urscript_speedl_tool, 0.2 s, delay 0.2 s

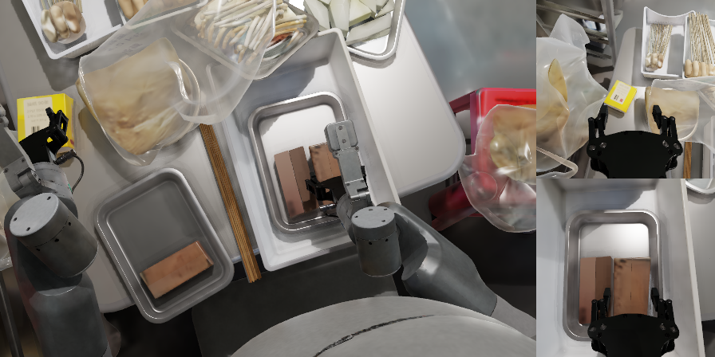R 116 1026 187, -13 84 53, 97 0 24, 64. L -338 807 210, -42 64 64, 83 0 56, 69. Camera 1088, 0 98 17, 100 0 0

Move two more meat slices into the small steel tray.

speedl(in_tool([-0.010, 0.002, 0.012, 0.02, -0.01, -0.02]), a=5) # right
rq_move(41) # right
speedl(in_tool([0.000, 0.000, 0.000, 0.00, 0.00, 0.00]), a=5) # left
rq_move(0) # left
